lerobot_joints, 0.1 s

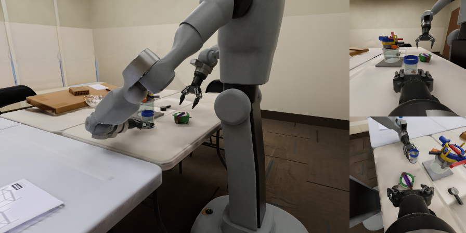R joints -9 30 -68 128 58 -41 5, 288 -48 76, 19 50 -84, 93 -36 0, 99. L joints 41 -43 27 -57 -46 -32 72, 401 133 18, -2 -97 -26, -100 3 0, 61. Camera -246 975 371, 49 -82 -29, -86 -51 0
{"right_j1.pos": -8.9, "right_j2.pos": 29.9, "right_j3.pos": -68.5, "right_j4.pos": 128.3, "right_j5.pos": 57.6, "right_j6.pos": -41.4, "right_j7.pos": 5.2, "right_grip.pos": 97, "left_j1.pos": 40.8, "left_j2.pos": -42.9, "left_j3.pos": 27.0, "left_j4.pos": -57.1, "left_j5.pos": -45.7, "left_j6.pos": -32.0, "left_j7.pos": 72.5, "left_grip.pos": 60}

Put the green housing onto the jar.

{"right_j1.pos": -2.5, "right_j2.pos": 32.6, "right_j3.pos": -75.0, "right_j4.pos": 129.1, "right_j5.pos": 63.9, "right_j6.pos": -41.5, "right_j7.pos": 10.6, "right_grip.pos": 98, "left_j1.pos": 40.8, "left_j2.pos": -42.9, "left_j3.pos": 27.0, "left_j4.pos": -57.1, "left_j5.pos": -45.7, "left_j6.pos": -32.0, "left_j7.pos": 72.5, "left_grip.pos": 20}
